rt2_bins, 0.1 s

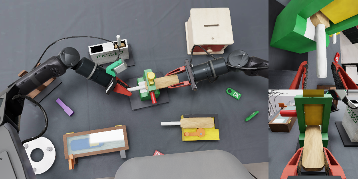R 408 -92 110, -10 94 -33, 99 10 -1, 38. L 389 67 102, -44 -75 -49, -69 -7 72, 31. Camera 211 64 921, 22 -3 -98, -12 -99 0

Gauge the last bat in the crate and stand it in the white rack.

0 129 124 128 128 128 128 255 128 128 128 128 128 128 172
